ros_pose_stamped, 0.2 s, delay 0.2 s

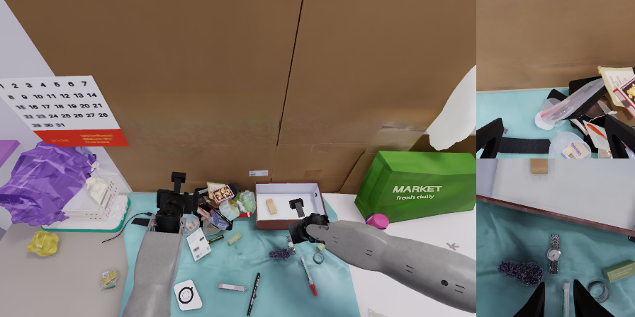R 492 -149 152, 34 4 -94, 24 -97 4, 24. L 594 272 244, 79 8 -61, -2 -99 -15, 89. Base. Camera 158 60 978, 63 1 -77, 1 -100 -1
right_pose: {position: {x: 0.4919, y: -0.1490, z: 0.1525}, orientation: {x: 0.977, y: 0.122, z: 0.173, w: 0.001}}
right_gripper: {position: 0.0243}
left_pose: {position: {x: 0.5937, y: 0.2715, z: 0.2443}, orientation: {x: -0.896, y: 0.042, z: -0.437, w: 0.064}}
left_gripper: {position: 0.0893}
base: {forward: 0.0000, left: 0.0000, turn_left: 0.000}

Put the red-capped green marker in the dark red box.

right_pose: {position: {x: 0.4362, y: -0.1683, z: 0.1510}, orientation: {x: 0.979, y: 0.111, z: 0.171, w: 0.007}}
right_gripper: {position: 0.0247}
left_pose: {position: {x: 0.5937, y: 0.2715, z: 0.2443}, orientation: {x: -0.896, y: 0.043, z: -0.438, w: 0.064}}
left_gripper: {position: 0.0900}
base: {forward: -0.0001, left: 0.0000, turn_left: -0.001}
